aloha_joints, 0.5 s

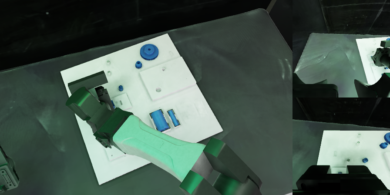R joints 35 129 96 -14 22 21, 481 31 27, 73 6 -68, 9 -100 1, 7. L joints 1 72 72 -41 0 0, 340 254 222, 76 1 -65, 1 -100 0, 73. Camera 157 -8 767, 40 -13 -91, -31 -95 0
[0.014, 1.264, 1.257, -0.709, 0.001, -0.002, 0.99, 0.617, 2.243, 1.667, -0.242, 0.392, 0.372, 0.09]

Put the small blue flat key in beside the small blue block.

[0.014, 1.264, 1.257, -0.709, 0.001, -0.002, 0.99, 0.615, 2.248, 1.669, -0.256, 0.395, 0.376, 0.31]
